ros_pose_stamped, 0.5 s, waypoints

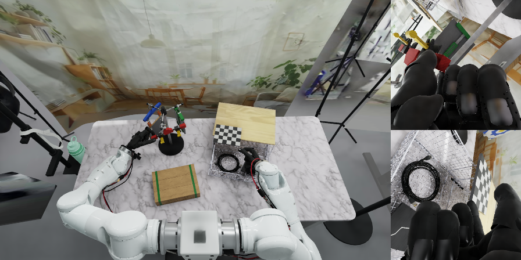R 446 -224 232, 72 69 3, -40 38 84, 37, tips -4 -119 195, 15 -157 194, 11 -119 114, 15 -111 103, 21 -115 96. L 537 239 257, 12 -97 -19, 99 12 4, 14, tips -22 143 198, -15 154 196, -11 118 119, -7 115 105, 2 117 92. Camera -119 -7 1290, 56 2 -83, -1 -100 -3
right_pose: {position: {x: 0.4463, y: -0.2239, z: 0.2321}, orientation: {x: 0.078, y: 0.691, z: 0.552, w: 0.459}}
right_gripper: {position: 0.0374}
right_thumb: {thumb_x: -0.0042, thumb_y: -0.1194, thumb_z: 0.1951}
right_index: {index_x: 0.0155, index_y: -0.1570, index_z: 0.1938}
right_middle: {middle_x: 0.0105, middle_y: -0.1192, middle_z: 0.1136}
right_ring: {ring_x: 0.0147, ring_y: -0.1111, ring_z: 0.1029}
right_little: {little_x: 0.0208, little_y: -0.1148, little_z: 0.0962}
left_pose: {position: {x: 0.5368, y: 0.2390, z: 0.2569}, orientation: {x: 0.521, y: 0.569, z: -0.412, w: 0.485}}
left_gripper: {position: 0.0143}
left_thumb: {thumb_x: -0.0220, thumb_y: 0.1427, thumb_z: 0.1981}
left_index: {index_x: -0.0153, index_y: 0.1539, index_z: 0.1961}
left_middle: {middle_x: -0.0112, middle_y: 0.1182, middle_z: 0.1190}
left_ring: {ring_x: -0.0072, ring_y: 0.1146, ring_z: 0.1052}
left_little: {little_x: 0.0019, little_y: 0.1172, little_z: 0.0920}

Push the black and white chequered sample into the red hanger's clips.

right_pose: {position: {x: 0.4505, y: -0.2056, z: 0.2204}, orientation: {x: 0.231, y: 0.639, z: 0.550, w: 0.485}}
right_gripper: {position: 0.0297}
right_thumb: {thumb_x: -0.0010, thumb_y: -0.1223, thumb_z: 0.1940}
right_index: {index_x: 0.0171, index_y: -0.1531, index_z: 0.1909}
left_pose: {position: {x: 0.5367, y: 0.2391, z: 0.2569}, orientation: {x: 0.522, y: 0.568, z: -0.412, w: 0.485}}
left_gripper: {position: 0.0000}
left_thumb: {thumb_x: -0.0221, thumb_y: 0.1433, thumb_z: 0.1978}
left_index: {index_x: -0.0156, index_y: 0.1545, index_z: 0.1964}
left_middle: {middle_x: -0.0112, middle_y: 0.1182, middle_z: 0.1191}
left_ring: {ring_x: -0.0072, ring_y: 0.1145, ring_z: 0.1053}
